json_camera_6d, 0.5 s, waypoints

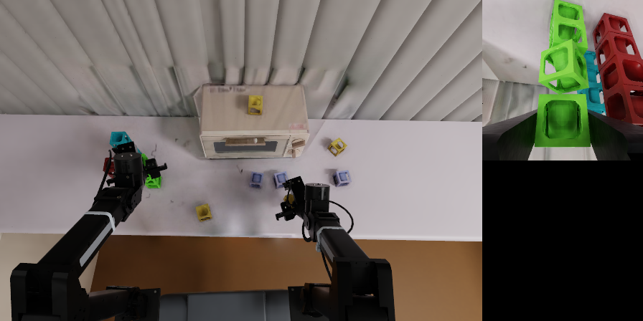R 175 140 909, -16 -8 98, -95 30 -13, 45. L -315 17 855, -20 -32 93, -96 25 -12, 44. Camera 960, 0 -41 -91
{"right": {"position": [0.175, 0.140, 0.909], "rotation": [0.282, 0.951, 0.127, -0.945, 0.298, -0.134], "gripper": 0.045}, "left": {"position": [-0.315, 0.017, 0.855], "rotation": [0.196, 0.914, 0.356, -0.960, 0.253, -0.120], "gripper": 0.044}}

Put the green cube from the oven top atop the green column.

{"right": {"position": [0.175, 0.140, 0.909], "rotation": [0.283, 0.951, 0.125, -0.945, 0.299, -0.134], "gripper": 0.025}, "left": {"position": [-0.317, 0.020, 0.862], "rotation": [0.205, 0.906, 0.370, -0.957, 0.265, -0.120], "gripper": 0.025}}
